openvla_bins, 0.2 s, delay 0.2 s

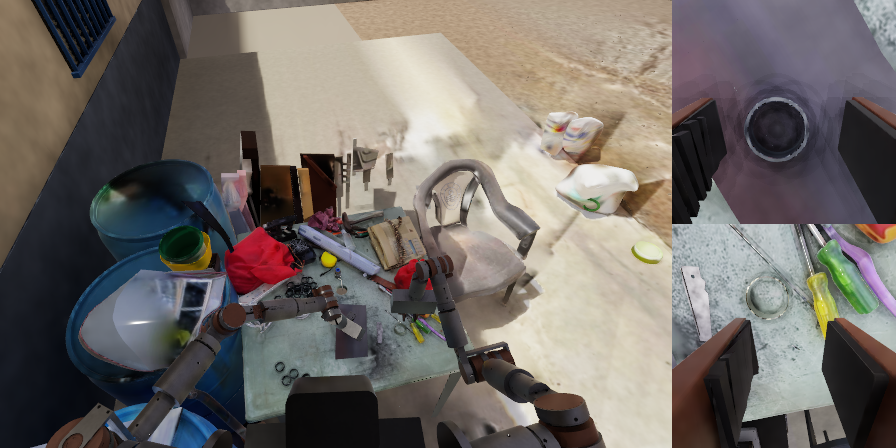R 260 329 1244, 2 67 74, 100 2 -4, 31. L 48 391 1312, 21 41 89, 83 41 -38, 52. Camera 1256, -2 -68 -73

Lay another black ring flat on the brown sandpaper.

128 128 128 128 128 128 109 125 115 107 129 128 128 184
